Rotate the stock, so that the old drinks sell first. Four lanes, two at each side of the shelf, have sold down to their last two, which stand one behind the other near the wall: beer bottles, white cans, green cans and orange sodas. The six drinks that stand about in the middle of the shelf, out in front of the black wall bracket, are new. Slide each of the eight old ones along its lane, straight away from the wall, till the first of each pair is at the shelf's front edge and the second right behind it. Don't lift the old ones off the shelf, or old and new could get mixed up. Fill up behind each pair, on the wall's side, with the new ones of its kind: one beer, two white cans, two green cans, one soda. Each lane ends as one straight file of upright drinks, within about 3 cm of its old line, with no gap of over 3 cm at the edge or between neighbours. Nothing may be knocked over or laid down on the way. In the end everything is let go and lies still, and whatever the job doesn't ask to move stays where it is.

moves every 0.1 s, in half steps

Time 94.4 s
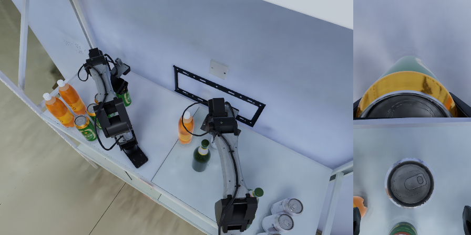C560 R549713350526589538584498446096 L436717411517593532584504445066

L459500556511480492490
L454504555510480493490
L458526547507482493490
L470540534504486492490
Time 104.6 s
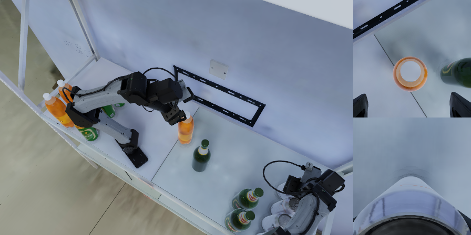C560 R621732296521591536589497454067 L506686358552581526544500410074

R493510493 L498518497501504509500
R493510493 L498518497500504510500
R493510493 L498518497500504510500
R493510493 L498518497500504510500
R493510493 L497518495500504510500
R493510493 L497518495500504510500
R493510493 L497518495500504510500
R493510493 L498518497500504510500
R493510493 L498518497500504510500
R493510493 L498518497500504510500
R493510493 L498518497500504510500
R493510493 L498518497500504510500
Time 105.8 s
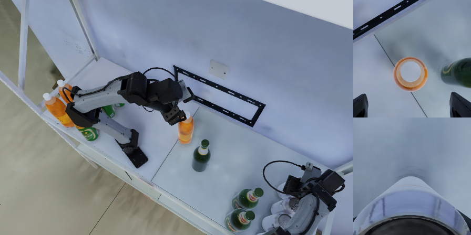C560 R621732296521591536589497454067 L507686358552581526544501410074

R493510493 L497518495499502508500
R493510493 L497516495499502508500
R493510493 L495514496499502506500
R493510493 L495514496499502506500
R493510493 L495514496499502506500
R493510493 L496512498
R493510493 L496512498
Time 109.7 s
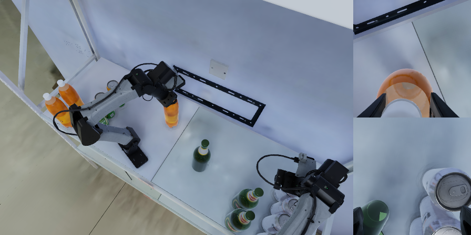C560 R603707295511592537595501469091 L499704386540586531561500421039

R440442516505498497500 L490426586529488472490
R445448512505498497500 L495426580528488470490
R440448513507496495494 L497418586533488471490
R439448511507496495494 L500410593537490469490
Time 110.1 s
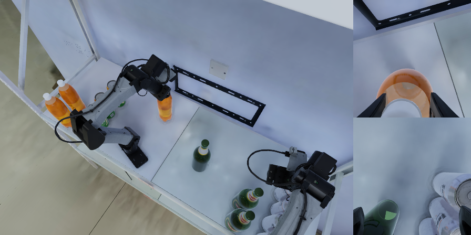C560 R594702299510592537596500474088 L490704395536586536569501428039

R439450511508496497500 L506406594537490469490
R436448514509496496495 L498400604541488471490
R432450512509496499495 L490398610546486475490
R438452510508498497500 L488394604546486475490
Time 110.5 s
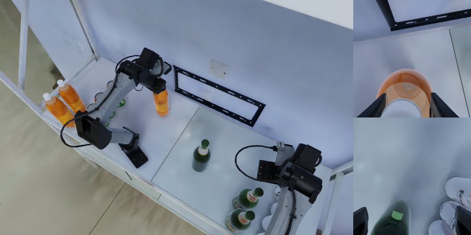C560 R584699304508592539598500480082 L484704404534585540576500435039

R435452509509496499495 L482394606547484476490
R433454509509496499495 L478394610546484479490
R439456507509498499500 L485394602546486479490
R437454508510498497500 L480394606548486481490
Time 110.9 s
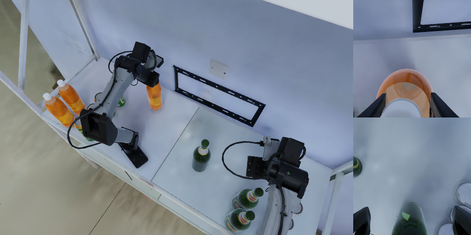C560 R574697307506591540599500486078 L476704413528586543583501444039

R434454508510498497500 L474394607549484482490
R440456506510498497500 L475392602549486482490
R439456507509496499500 L467392605550482484490
R437458508510496500500 L461392607551482486490
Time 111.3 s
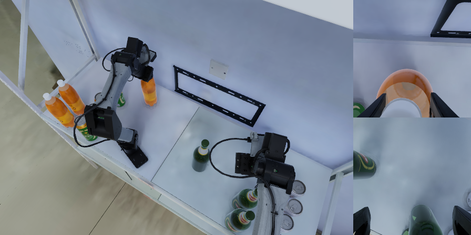C560 R564695311505591542600499491078 L469704421523586546589501454039

R443460506508498501500 L466392600550484487490
R438468510506496501500 L458392604551482488490
R438470513506496501500 L451392604550480491490
R454476508 L466392590550486491490
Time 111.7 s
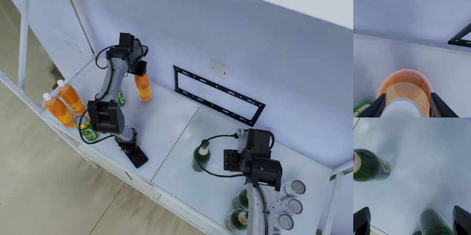C560 R554692313502590544600499498078 L460704428518586549594501465039

R467482506 L475392585551488493490
R463480507503500500500 L465392584553484494490
R443474514506496501500 L448390592550478494490
R451474508504496502500 L454390590550480494490
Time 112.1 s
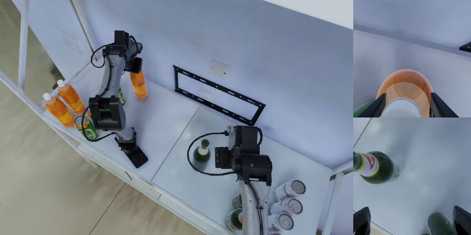C560 R548691316501590544600499501078 L455704431515585550596500471039

R464476504504500502500 L457392587551482496490
R465476506504500502500 L449392583550476498490
R450474509506496501500 L435390584550470498490
R457476506506496501500 L444390580549474499490
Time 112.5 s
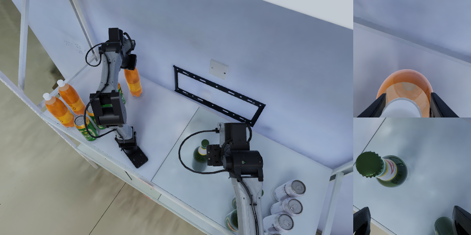C560 R540690318498589545600499507078 L446704437508585551599501483038

R465478503504498502500 L445390578550476501490
R471476504504500502500 L434390579550472504490
R461474508506496501500 L419390580550466501490
R468478503 L433390575551472503490
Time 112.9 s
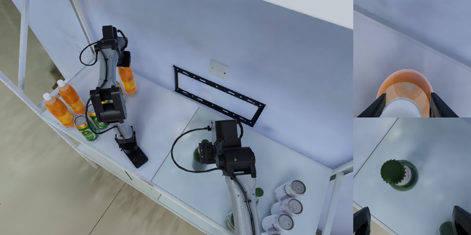C560 R534689320496589545599500511078 L438704440501586552600501495038

R479480498 L440390570551476506490
R486480498503502500500 L432388566549472507490
R486480500506500501500 L417388567550464504490
R487482499 L428388564548470505490
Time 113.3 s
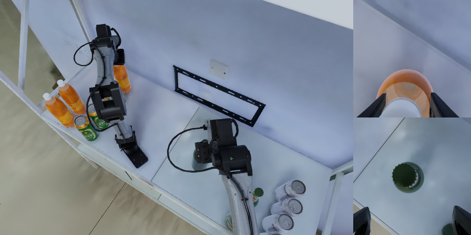C560 R531688321495589545599499512078 L429704442495585552600501508038

R490482497 L434390559549474509490
R492488503503500500500 L427390552549470509490
R493496510 L410390550549462509490
R494494509 L423388550549468509490
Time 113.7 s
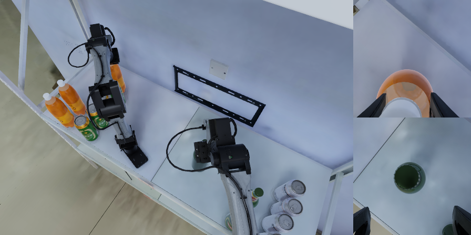C560 R531689321495590544599499513078 L421704443488585551598501521038

R495492506 L428390551548472512490
R495486503506500501500 L421390541548470515490
R497484502506500501500 L407390532547464513490
R497484502 L407390532548464515490
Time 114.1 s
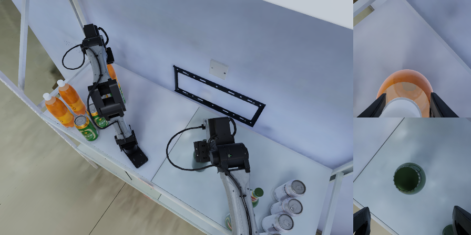C560 R531690322495590544599499513078 L413704441482585549594501533038

R497484502506500501500 L399392521544462517490
R496484501506500501500 L397392510544460520490
R496482501506500501500 L411392512543466519490
R496482501506500501500 L408394502541466520490
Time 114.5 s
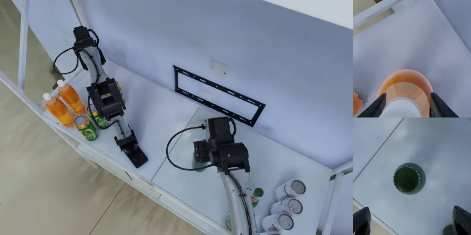C560 R531690322495590544599499513078 L402704437473585545588503548038

R496482501506500501500 L408396495541464520490
R496482501506500501500 L418396499542470521490
R496482501507500500500 L414396493541468523490
R496484501506500501500 L409396486539466524490
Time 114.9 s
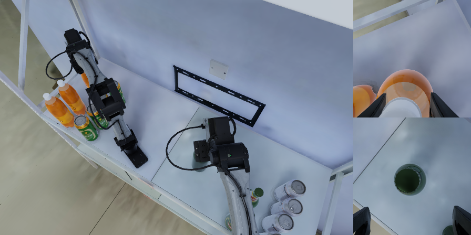C560 R530690322495590544599499513078 L392704432467585540580503560038

R497488500 L418396492539470524490
R500488500 L418396495539470526490
R500488500 L416394496537470528490
R500490500 L425394505539476526490
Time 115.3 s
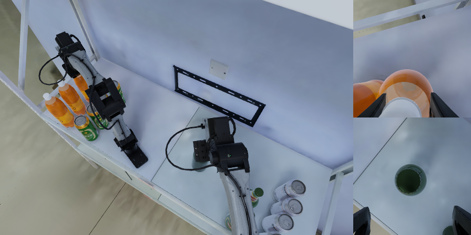C560 R530689322495589545599499513078 L384704426462585536572503569038

R499490498 L430394513537480528490
R500492497 L451414518531486522490
R500492497 L468436520524492517490
R499492498 L479460512517494510490
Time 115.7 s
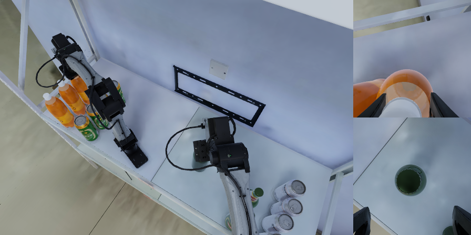C560 R530689322495589545599499513078 L382704424461585534569503572038

R499492498 L485478506511494505490
R500492497 L490490503506494501490
R500492497 L495502496500494497490
R499492498 L500510493498494494490
R500492497 L502516489494494492490
R500492497 L505522487493494490490
R500492497 L506528484492494489490
R499492498 L509532481489494488490
R499492498 L510538480487494485490
R500492497 L513542476486494483490
R500492497 L514544475486494483490
R500492497 L514544475486494483490
R499492498 L514544475486494483490
R499492498 L514544475486494483490
R499492498 L514544475486494483490
R500492497 L514544475486494483490
R500494497 L514544475486494483490
R500494497 L514544475486494483490
R499492498 L514544475486494483490
R500492497 L514544475486494483490
R500494497 L514544475486494483490
R500494497 L514544475486494483490
R499494498 L514544475486494483490
R499494498 L514544475486494483490
R500494497 L514544475486494483490
R500494497 L514544475486494483490
R500494497 L514544475486494483490
R500494497 L514544475486494483490
R500494497 L514544475486494483490
R500494497 L514544475486494483490
R499494498 L514544475486494483490
R499494498 L514544475486494483490
R500494500 L514544475486494483490
R500494500 L514544475486494483490
R500494500 L514544475486494483490
R500494500 L514544475486494483490
R498500514508500501500 L508524484493494487537
R495506528513500501500 L501504492501494492537
R493532542511500502500 L500496493504494495531
R492556550508500501500 L495484496507494500500
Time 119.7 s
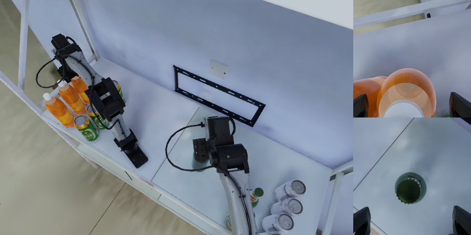C560 R530690326494587549599499513078 L382705423462586533569503572074

R492578547500500500500 L503476490506494498500
R493588545496500501500 L512466482505494497500
R494566533 L512466482505494497500
R495560523492500499487 L522454469502494496500
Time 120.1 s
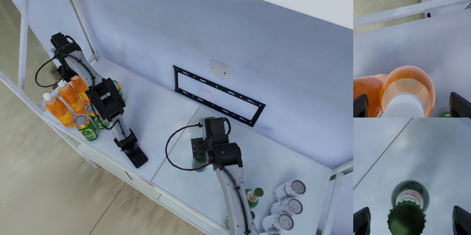C560 R529700330494587549599499513075 L383703422462587533569503572074

R497554512490500500487 L533448460499494496500
R499546506489500498460 L537426456500494497500
R499542498489500498460 L540412456504494499500
R499536498489500498460 L535426463503494500500
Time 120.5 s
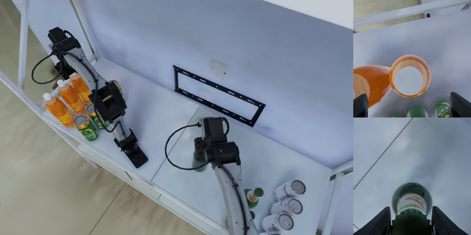C560 R529702331494587548599499514039 L386692418462586534568502573074

R503536498489502498461 L525434470504494502500
R503536498489502498461 L520440476504494502500
R502528503494502499461 L511448487505494504500
R501518509497502500490 L505458494505496504500
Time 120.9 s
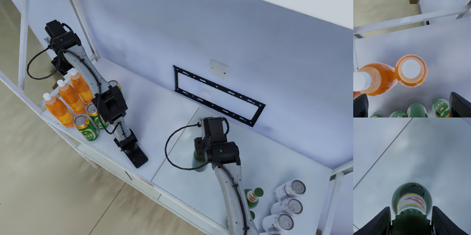C560 R529702331494587548599499514039 L388682415459583536568502574074

R500504517506502501490 L504492502502500499500
R499490526513502501490 L503512510498504497500
R498478531518502502490 L501518512498504497500
R497464537524502503490 L501516509
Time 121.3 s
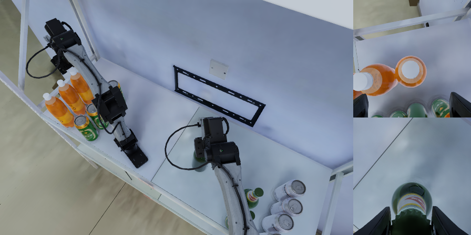C560 R529702331494587548599499514039 L388680415458583537568502573074

R512458531526504501490 L501514509
R528452522526508499490 L501512509
R546444516529512499490 L501512509
R560436509532514500490 L501512509
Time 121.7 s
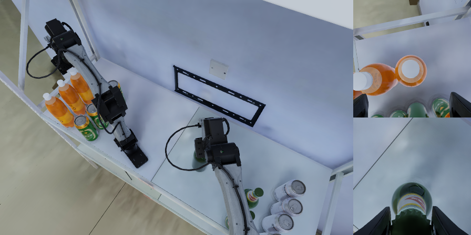C560 R530701330494587549599500513039 L388681415458583537568502573074

R581430503534518500490 L501510509
R595424499536520499490 L500510510
R597424495538518498490 L500508510
R591426494536516496490 L500508507
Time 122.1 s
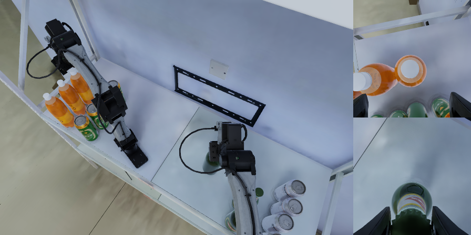C560 R542701327499587550600500502039 L388681416458583537568502573074

R589426493536514496490 L500506507
R585428496536514496490 L500506507
R561428503535508494490 L500506507
R561428503535508494490 L500506507
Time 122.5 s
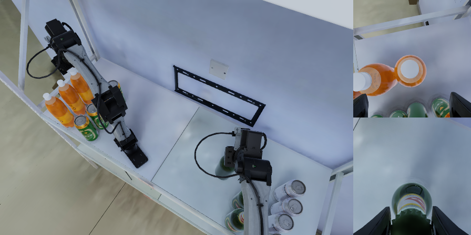C560 R557701320506587550600499490039 L388681416459583537568502573074

R564430501534510493490 L500506507
R553428506534508493490 L499506506
R565430498533510491490 L500506503
R576432492532512490490
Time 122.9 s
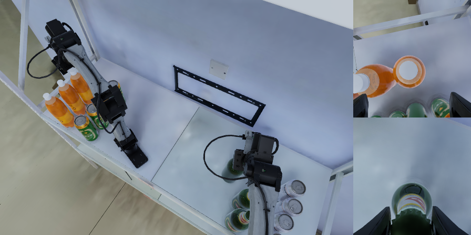C560 R565701317508587549599500483039 L388682416459583537569502573074

R564432496532510490490
R567434491531512488490
R571436489530512486490
R555434495531508488490
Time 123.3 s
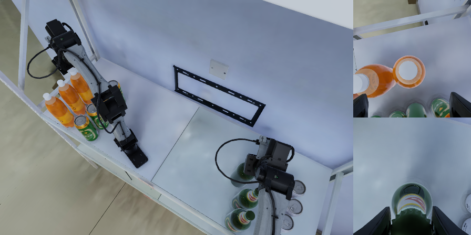C560 R575701311513587548597500474039 L388682416459584537569501573074

R557436494530510486490
R556436492528510485490
R548436498530508486490
R541436503528506485490
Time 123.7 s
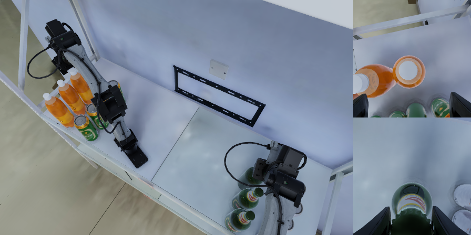C560 R581701307516587547595500468039 L388682416459584537569502573074

R523454505522500489490
R511470505515498494490
R504488499506498498490
R500502493500498500490
R496512488495498503490
R496522483492498506490
R492528479487498507490
R491534474484498509490
R490538473483498510490
R488544469481498511490
R488548467478500514490
R486554463475500513490
R485556462473500514490
R486556463475500513490
R487554465476500515490
R487554465476500515490
R487554465476500515490
R487554465475500513490
R487554465475500513490
R487552465475500513490
R487552465476500515490
R494534477485500506529
